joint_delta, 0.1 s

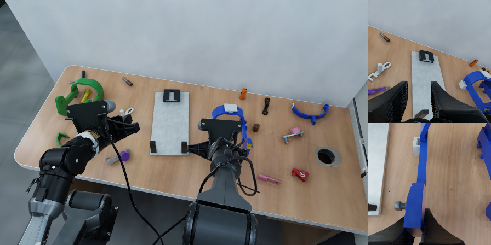R joints -3 69 -23 21 20 -25, 251 -129 65, 53 12 -84, 14 -99 -5, 10. L joints 2 27 -25 -21 36 -1, 207 118 210, 85 -17 -50, 5 -92 38, 28. Camera -178 -117 807, 56 11 -82, 20 -98 1

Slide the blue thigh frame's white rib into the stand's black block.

R482477473508525517490 L439558471491512382498
